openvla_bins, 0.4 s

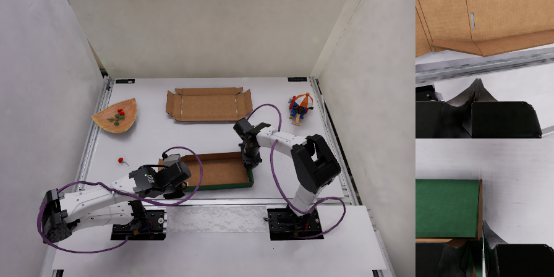R 178 128 1007, -1 46 89, 100 -6 4, 8. L -101 210 887, 26 15 95, 96 -14 -24, 0. Camera 937, -1 -51 -86

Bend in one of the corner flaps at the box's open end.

128 128 128 127 128 128 0 132 105 149 129 134 129 0
